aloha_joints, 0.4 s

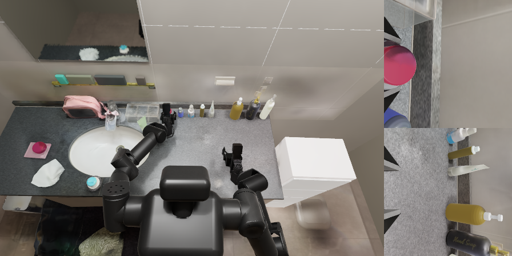R joints 25 -26 -6 -147 -45 54 -30, 382 -241 139, 84 3 -54, 3 -100 0, 51. L joints -45 18 -54 -61 62 17 37, 674 136 40, 83 5 -55, 6 -100 0, 56. Camera -96 -19 1235, 48 0 -87, 3 -100 2
[-0.792, 0.312, -0.943, -1.061, 1.075, 0.295, 0.650, 0.52, 0.444, -0.448, -0.105, -2.564, -0.793, 0.944, -0.523, 0.48]

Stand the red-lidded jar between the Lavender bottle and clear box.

[-0.827, 0.246, -0.954, -0.907, 1.044, 0.248, 0.582, 0.38, 0.444, -0.448, -0.105, -2.564, -0.793, 0.944, -0.523, 0.48]
